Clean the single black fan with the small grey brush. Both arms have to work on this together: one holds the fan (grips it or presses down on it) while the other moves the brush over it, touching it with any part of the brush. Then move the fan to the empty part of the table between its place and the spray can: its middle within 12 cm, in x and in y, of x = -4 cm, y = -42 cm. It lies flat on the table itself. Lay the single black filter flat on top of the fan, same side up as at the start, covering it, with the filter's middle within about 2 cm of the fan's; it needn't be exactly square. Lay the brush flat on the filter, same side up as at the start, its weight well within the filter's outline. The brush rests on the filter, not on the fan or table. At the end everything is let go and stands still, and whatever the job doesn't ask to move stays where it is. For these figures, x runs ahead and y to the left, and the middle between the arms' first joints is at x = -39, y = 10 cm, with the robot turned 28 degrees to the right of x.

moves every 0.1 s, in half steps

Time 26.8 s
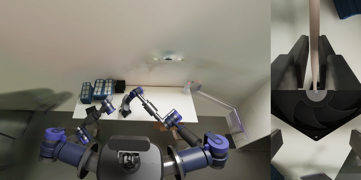C556 R462824406461592502495500400073e559771351 L433810413486591540546470584010e386793347

R490518502
R496522502e502498504
R500524500 Le510504492
R502524502 Le512506491
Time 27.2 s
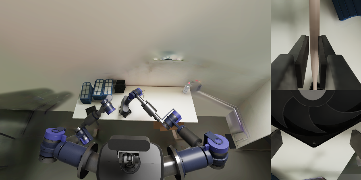C556 R460828406461592502495500400074e558771350 L432809413486591540546470584010e387793346

R512514499500498498500 L512502497498504500491
R524502497 L522500499496510502491
R528500499 L526500499494512502491
R528500499 L526498501494512500491
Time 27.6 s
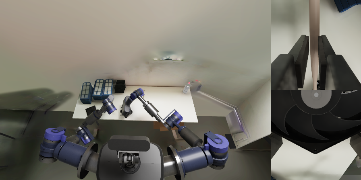C556 R464830406461592502496500400074e561773350 L436810412488592537551473582010e389792348

R518500499 L516498501498508500491
R518500501500498498500 L516498501498508500491
R524498499 L522500499496510502491
R528500499 L526498501496512502491
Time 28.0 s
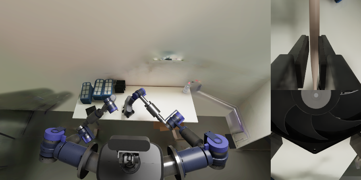C556 R468829406462592501496500400074e564775350 L440810412489593536556476579010e391791349

R530502499500498498500 L528498501494512502491
R520502499 L518498501496508500491
R518498499 L518498501498508500491
R526498497500498498500 L524500499496510502491e524498499
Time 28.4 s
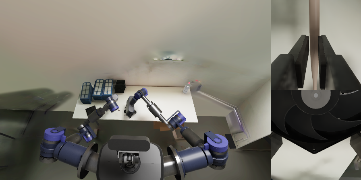C556 R474829405463593501498500400074e568777350 L445810412491594534563479575010e394790351

R530500499 L528498499494512502491e526496503
R530500499 L528498499494512500491
R518502499 L516498501498508500491
R518502499500498498500 L518498501498508500491
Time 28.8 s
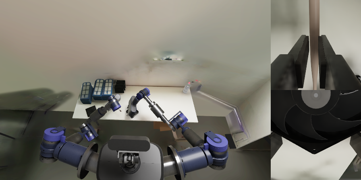C556 R479829405464593501498500400074e572779350 L449809412492595531568482571010e397788353

R524498497 L524498501496512500491
R530500499500498498500 L528498501496512500491
R530500499500498496500 L528498499496512502491
R518500499 L518498499496508502491
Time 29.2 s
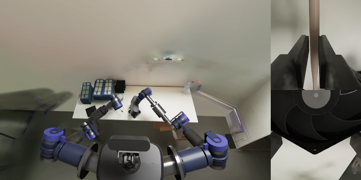C556 R484829404466594500500500400074e575780350 L454809412494596529574485566010e400786355

R518500499 L518500501496508500491
R526500497500498500500 L524502501496510500491
R530500497500498498500 L528500501496512500491
R528498499500498498500 L528500501496512502491
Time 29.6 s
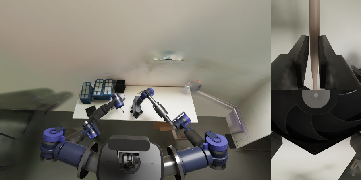C556 R489829404467594500501500400074e578781350 L458810412495596526578487561010e402785356

R516500499 L518500499498506500491
R518500499500498498500 L518500499498506500491
R526500497 L522504499496510502491e507488512
R530500497500498498500 L526504501496510500491e507486514
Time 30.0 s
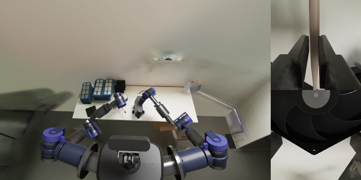C556 R493829403468595499502500400074e581782350 L463810412496597524582490557010e404783358

R528500497 L526504503498510500491
R516500499 L518502501498506500491
R518500499500498498500 L518504499498506500491
R526500497 L524508499498508500491
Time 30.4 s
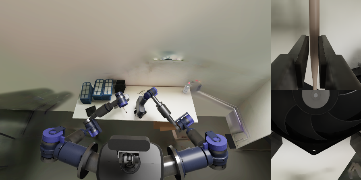C556 R499829403469595499503500400074e584783350 L467811412497597522585491552010e406781360

R530500497500498498500 L526508501496508502491
R530500497 L526508501496508502491e511486512
R518500499 L518504499e500490510
R518500499500498498500 L518504499500506500491
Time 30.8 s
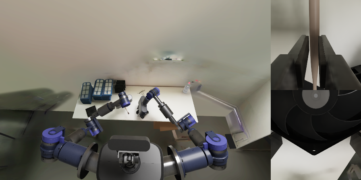C556 R504829403470595499504500400074e588784350 L472813411497598520588493548010e408779361

R524500497 L524506501498508500491
R528500499500496498500 L526508501496508500491
R530500499 L526508501498508500491
R518498497 L518504499500506500491
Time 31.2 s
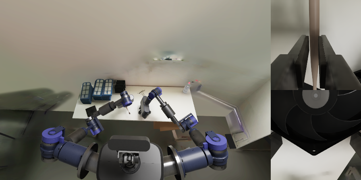C556 R509829402472596498506500400074e592785350 L475815412497598519589494544010e410777363

R518500497500498498500 L518504499498506500491e504488510
R524500497 L524508501496508500491e507484514
R530500497 L526508501498508500491
R530500497500498498500 L528506501498508500491
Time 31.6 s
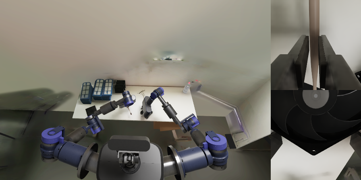C556 R514829402473596498507500400075e595786349 L480816412498599517592496540010e411775364

R518500499 L520504499498506500491
R516500499 L518504499498506500491
R524500497 L524508499498508502491e509484512
R530500497500498498500 L528508499498510500491e511480514
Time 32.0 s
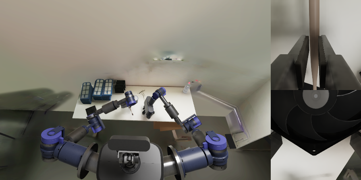C556 R519829401473596497508500400075e598786349 L485818411498599515594497535010e414773366

R528498497 L526506503498508500491
R518500499 L518504501
R518500499500498500500 L518504499498506500491
R524500497 L524506499498510500491
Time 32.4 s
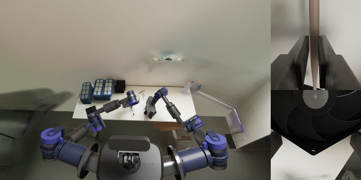C556 R523829401474596497509500400075e601787348 L487819412497599513595498533010e416771367

R530500497 L528508499498510500491e515480511
R530500497500498500500 L528508499498508500491e515478513
R518500497 L518502501
R518500497e506504494 L520504501498506500491
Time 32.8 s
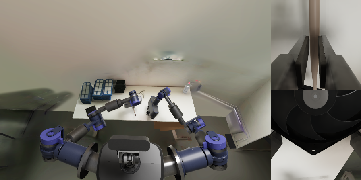C556 R528829401474596497510500400075e606788347 L492821412498599512596499527010e418767369

R524498497 L526508499496510500491
R528500497 L530506499498510500491
R528500499 L530506499498508500491e520476509
R528500499 L520510499e508480510
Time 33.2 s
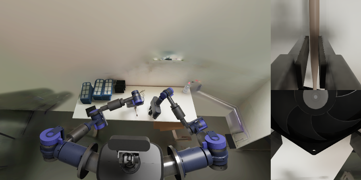C556 R534829400474596497510500400075e609789346 L497823411498600509598500522010e421764370

R528500497 L506512502
R528500497 L504514500
R528498499 L504514500
R530498499 L504512498
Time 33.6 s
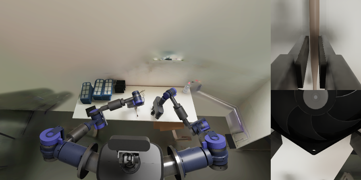C556 R540829400474597497510500400075e613789344 L498825412498600509598500522010e421763370

R528500497 L504512498e498494504
R528500497 L504514498e496492506
R528500497 L504514500
R528500499 L504514502
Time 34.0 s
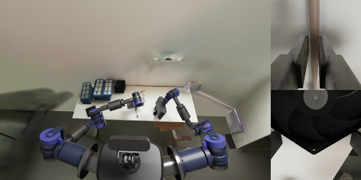C556 R546828400474596497510500400075e618789343 L498829412498600509598500522010e420763371

R528500499 L504514500
R530498497 L504514498
R526500497 L504512498
R508492498 L504506500500502500531e500490506
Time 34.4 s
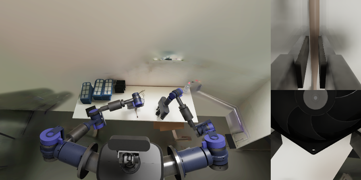C556 R551828399474597497510500400075e622789342 L498831411498600509598500522010e420764370

R494482498 L506500500500502500531e498488510
R492486498 L504498500502502500519
R498486500 L504486500
R498480500 L504476500
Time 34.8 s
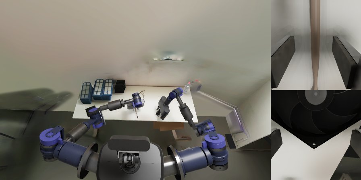C556 R551826399475597497510499400075e621789343 L498831411498600509598500521041e420762372

R498476500 L504472500
R498482500 L506476500
R500482500 L506474500e501482512
R500480498 L504472500e501480514
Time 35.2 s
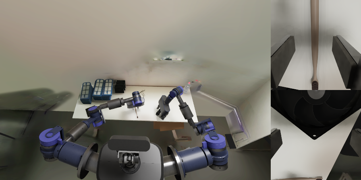C556 R551822399475597497510499400075e621788345 L498825411498600509598500521041e419759374

R498478500 L504470502
R498482500 L506476500
R498490500 L506488500
L504496498
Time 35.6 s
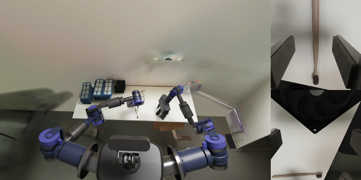C556 R551819399475597497510499400075e620787346 L498822412498599510598500521041e419757375

L504498498
L504500500
L504498500
L504498500
hold
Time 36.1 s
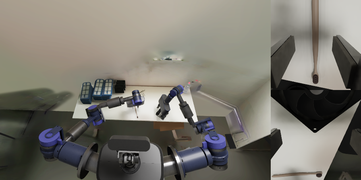C556 R551818399474597497510499400075e620787346 L498821411498600510598500521041e419757375

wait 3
L494502502500504502500e498502498
L474508507504510506500e486514497
L449516512512518509500e466532492
L423522518517524513500e447548486
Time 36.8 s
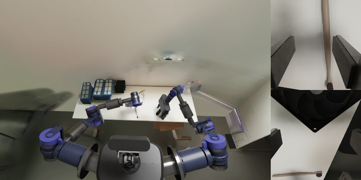C556 R551818399474597497510499400075e620787346 L491823414494598517599504510041e414762373

L401522519519528519500e435556479
L389516517521530523500e427560473
L378508514523532525500e416564466
L368498510525532527500e408562458
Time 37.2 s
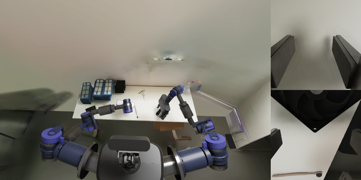C556 R551818399474597497510499400075e620787346 L470825417485593533598518491041e401773369

L366488502525528527500e406558454
L372480494521524527500e410550452
L377470488519520525500e416542450
L389466483517514523500e424532453
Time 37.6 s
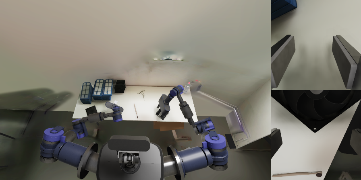C556 R551818399474597497510499400075e620787346 L441819416475581553588542477041e381784358

L407470482515510519500e436522461
L431476485511508514500e453516470
L457484488504504510500e471510479
L484494495e492504492
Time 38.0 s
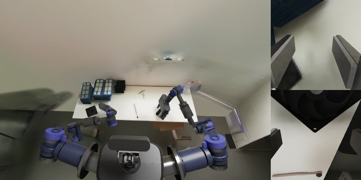C556 R551818399474597497510499400075e620787346 L428814414471575559582551476041e372787353

hold
hold
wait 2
L488506503502502502500e486502493
L456516508507510512500e455508474
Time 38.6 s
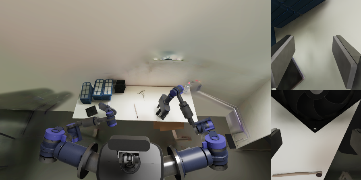C556 R551818399474597497510499400075e620787346 L426815415470573561581553475041e369788350

L416528512511518526500e420512450
L386534511516524537500e393508429
L378528502516532547500e378498417
L379516489517540555500e370482410
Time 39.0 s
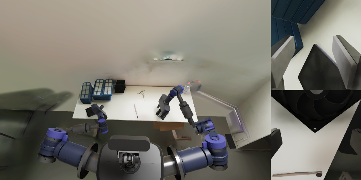C556 R551818399474597497510499400075e620787346 L404820417466555576555577468041e348788337

L397506481513542557500e378470413
L421498474508542554500e395462427
L449496472506534544500e419462444
L471498479503522528500e452474466
